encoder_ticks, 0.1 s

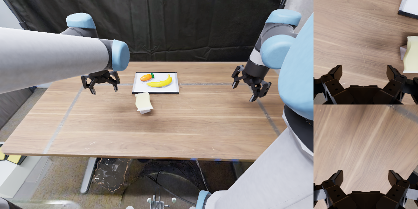R joints -204 -85 110 -115 -90 39, 505 -330 174, 0 0 -100, -89 -46 0, 85. L joints -194 -82 109 -117 -90 -27, 523 265 165, 0 0 -100, 23 -97 0, 85. Camera 27 18 616, 68 2 -73, 2 -100 -1
-276,1083,3300,737,1024,2488,85,-154,1110,3290,720,1026,1744,85

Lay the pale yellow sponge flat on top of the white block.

-276,1083,3300,737,1024,2488,85,-146,1105,3291,724,1027,1751,85
